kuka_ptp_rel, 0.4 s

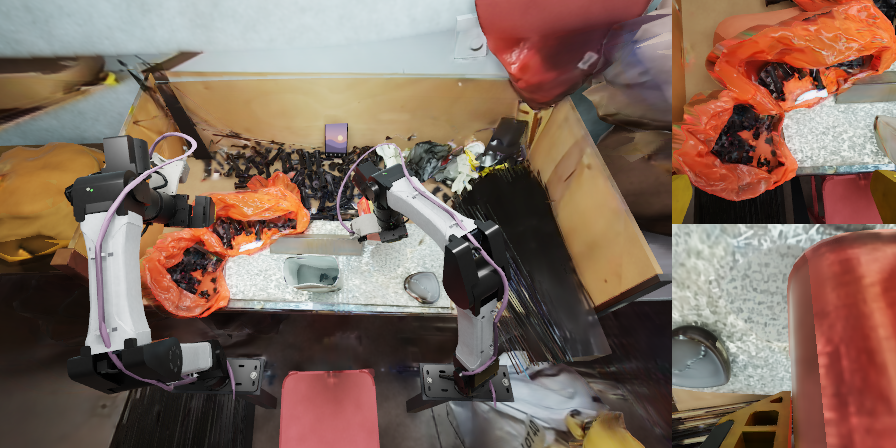R joints 32 115 98 -75 13 -68, 337 -128 123, 9 -20 -98, 98 18 5, 2. L joints 12 77 97 -84 6 12, 271 335 315, 45 -2 -89, -2 -100 1, 94. Camera -126 -3 936, 52 2 -85, 3 -100 -1

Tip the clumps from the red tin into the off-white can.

R: PTP_REL {A1 0.73, A2 -1.18, A3 7.34, A4 -2.99, A5 -12.50, A6 9.25}
R: GRIP(0.0)
